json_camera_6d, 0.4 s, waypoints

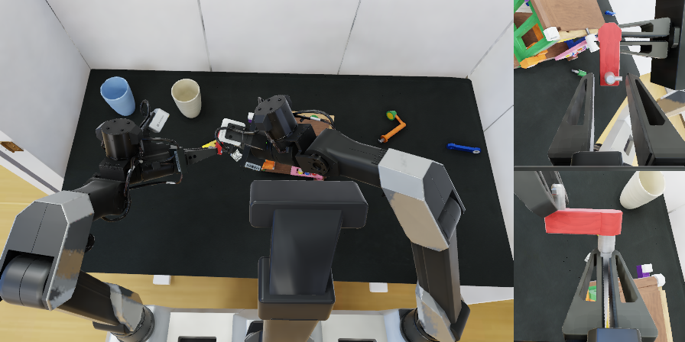R -45 -67 803, -64 -16 75, 27 -96 2, 8. L -99 -41 782, 88 -23 40, 44 10 -89, 29. Camera 968, -1 -39 -92
{"right": {"position": [-0.045, -0.067, 0.803], "rotation": [-0.723, -0.213, -0.657, 0.267, -0.963, 0.018], "gripper": 0.008}, "left": {"position": [-0.099, -0.041, 0.782], "rotation": [-0.168, -0.967, -0.194, 0.435, 0.104, -0.894], "gripper": 0.029}}

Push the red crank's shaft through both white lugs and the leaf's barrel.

{"right": {"position": [-0.045, -0.067, 0.803], "rotation": [-0.724, -0.213, -0.656, 0.268, -0.963, 0.017], "gripper": 0.000}, "left": {"position": [-0.117, -0.037, 0.774], "rotation": [-0.172, -0.965, -0.196, 0.440, 0.102, -0.892], "gripper": 0.030}}
